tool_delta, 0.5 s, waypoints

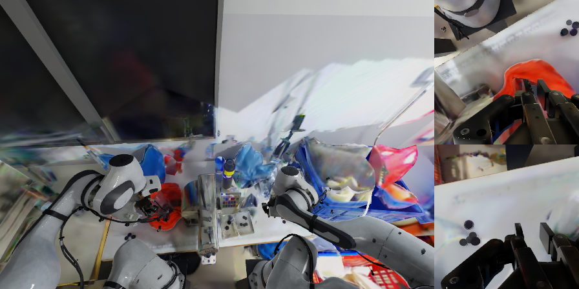R 323 930 313, 0 98 -20, -100 2 7, 27. L -279 784 264, 1 99 -14, -93 6 37, 14. Camera 1065, 3 76 65, 100 -3 0

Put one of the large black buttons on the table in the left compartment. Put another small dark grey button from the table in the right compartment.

R449393553498478506501 L448385377503509500486
